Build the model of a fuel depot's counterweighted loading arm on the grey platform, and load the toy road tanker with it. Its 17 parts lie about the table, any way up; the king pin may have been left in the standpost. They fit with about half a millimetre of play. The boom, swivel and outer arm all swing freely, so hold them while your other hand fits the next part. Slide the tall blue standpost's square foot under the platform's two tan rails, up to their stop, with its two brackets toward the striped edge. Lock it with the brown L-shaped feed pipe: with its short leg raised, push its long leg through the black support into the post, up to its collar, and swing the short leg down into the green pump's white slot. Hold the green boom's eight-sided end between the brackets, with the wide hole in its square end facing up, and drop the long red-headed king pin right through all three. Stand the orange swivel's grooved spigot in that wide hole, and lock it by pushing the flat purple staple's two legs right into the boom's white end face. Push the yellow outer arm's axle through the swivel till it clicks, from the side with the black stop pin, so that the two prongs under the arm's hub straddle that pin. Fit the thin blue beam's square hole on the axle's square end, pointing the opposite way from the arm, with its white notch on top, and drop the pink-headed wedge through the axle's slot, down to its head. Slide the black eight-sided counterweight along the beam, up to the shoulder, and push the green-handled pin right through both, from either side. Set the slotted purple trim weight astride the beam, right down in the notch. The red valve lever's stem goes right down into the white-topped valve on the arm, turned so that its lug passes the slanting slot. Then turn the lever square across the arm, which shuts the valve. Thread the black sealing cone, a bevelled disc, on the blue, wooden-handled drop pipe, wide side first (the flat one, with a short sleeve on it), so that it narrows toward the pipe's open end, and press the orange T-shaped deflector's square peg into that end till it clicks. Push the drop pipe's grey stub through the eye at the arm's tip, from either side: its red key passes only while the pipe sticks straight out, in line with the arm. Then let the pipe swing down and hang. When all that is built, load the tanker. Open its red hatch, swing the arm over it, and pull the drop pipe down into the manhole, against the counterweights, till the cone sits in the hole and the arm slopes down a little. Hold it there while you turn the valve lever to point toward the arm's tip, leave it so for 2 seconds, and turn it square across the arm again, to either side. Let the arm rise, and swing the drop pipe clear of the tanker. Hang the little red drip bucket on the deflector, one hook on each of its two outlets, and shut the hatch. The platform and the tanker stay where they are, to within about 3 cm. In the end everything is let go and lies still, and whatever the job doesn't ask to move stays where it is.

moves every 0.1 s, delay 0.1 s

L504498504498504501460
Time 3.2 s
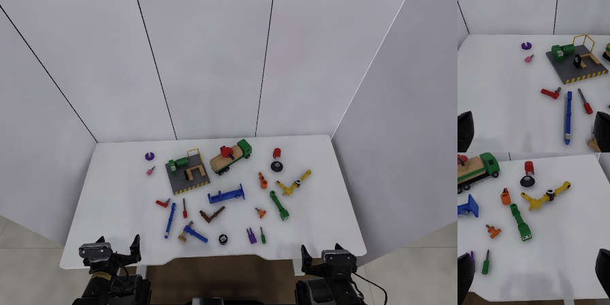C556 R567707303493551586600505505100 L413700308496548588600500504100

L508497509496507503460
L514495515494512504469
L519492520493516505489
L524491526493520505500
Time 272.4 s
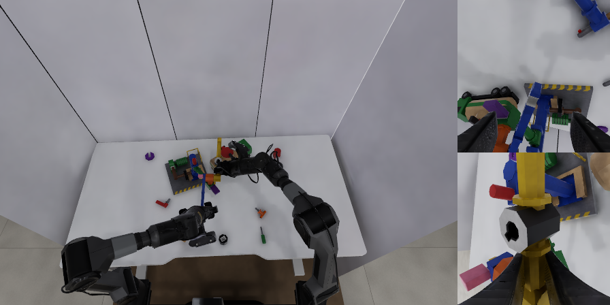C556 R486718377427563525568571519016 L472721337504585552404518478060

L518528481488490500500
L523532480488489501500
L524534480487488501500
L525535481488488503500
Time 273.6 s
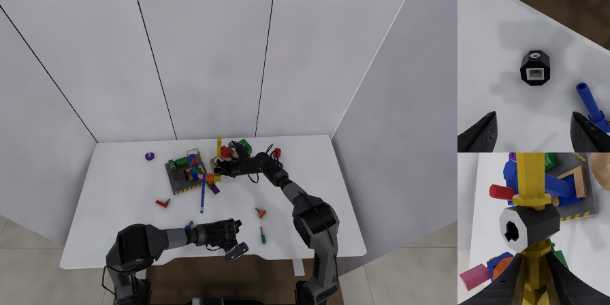C556 R486718377427563525568571519016 L491744325491596526413505451060

L504514492496496503500
L503513492497497503500
L502513493497497503500
L502513493497497504500
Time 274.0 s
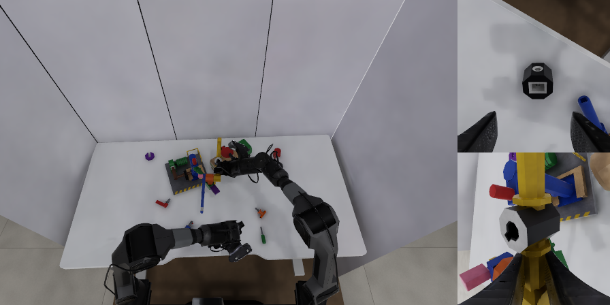C556 R486718377427563525568571519016 L493746323490597524414504449060

L502512493497497503500
L500511493498497503500
L499508494498498503500
L498506495499499503500
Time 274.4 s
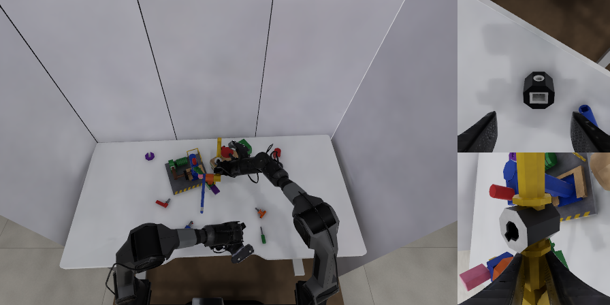C556 R486718377427563525568571519016 L494749323488597522415502447060

L497505496
L497505496
L497505496
L497505497
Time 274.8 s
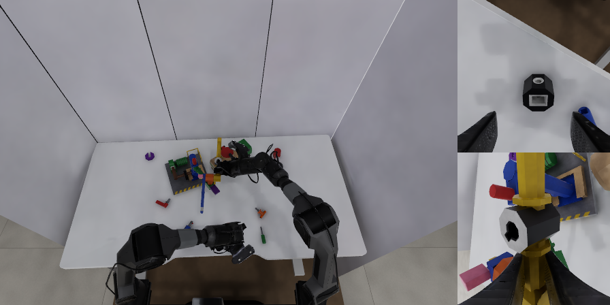C556 R486718377427563525568571519016 L494749322487597522415501447060

L498503498
L499502499
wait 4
L498510503
L496518506
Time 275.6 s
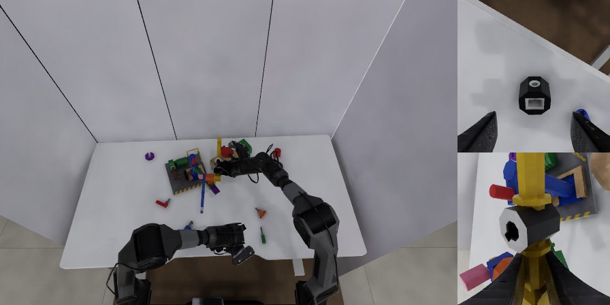C556 R486718377427563525568571519016 L494750321486597521416499446060

L497517506
L498517507
L499516508
L498516508
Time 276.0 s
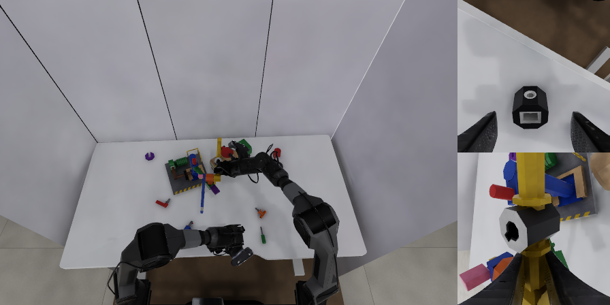C556 R486718377427563525568571519016 L493755321485597520416498446060

L498511508
L499509508
L499509508502500498500
L499510507
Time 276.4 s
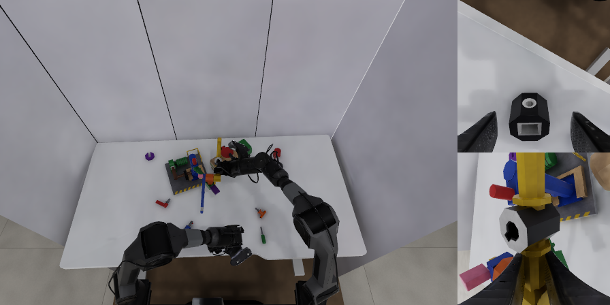C556 R486718377427563525568571519016 L492760322485597520416498446060

L499508507
L499508507
L499508507
L499507506
